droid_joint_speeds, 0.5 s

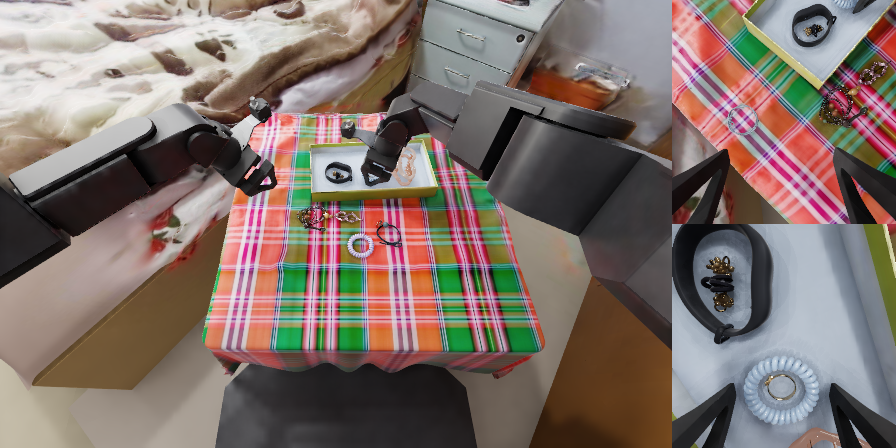R joints -62 1 77 -17 -41 47 41, 688 -67 16, 8 19 -98, 94 -34 1, 73. L joints 44 -41 -60 90 56 -4 -58, 594 175 123, 34 -32 -88, -70 -71 -1, 82. Torso joints 159. Base. Camera 217 25 569, 50 0 -86, 0 -100 0

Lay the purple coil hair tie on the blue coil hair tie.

[0.01, 0.00, 0.00, -0.02, 0.00, 0.00, 0.00, 0.25, 0.00, 0.00, 0.00, 0.00, 0.00, 0.00, 0.00, 0.18, 0.000, 0.000, 0.000, 0.000]
